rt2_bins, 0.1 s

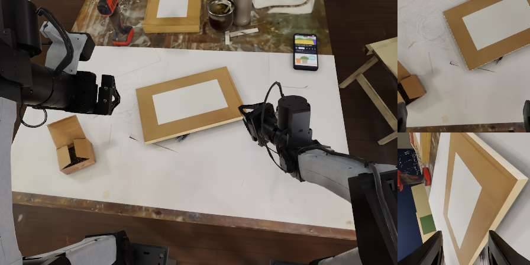R 391 -46 103, 67 58 -47, -32 -34 -88, 39. L 272 265 321, 48 -3 -88, -3 -100 1, 98. Camera 5 -3 721, 45 11 -88, 11 -99 -7

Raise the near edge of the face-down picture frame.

0 129 129 122 132 129 126 155 128 128 128 128 128 128 0
